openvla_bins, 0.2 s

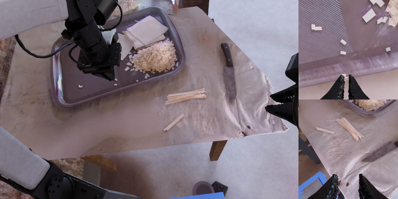R 230 8 395, -54 -4 84, 53 -79 30, 25. L -105 -64 592, 17 48 86, 98 -7 -16, 8. Camera 536, -18 -44 -88

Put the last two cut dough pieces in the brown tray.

128 128 128 128 128 128 71 109 121 139 128 127 127 11
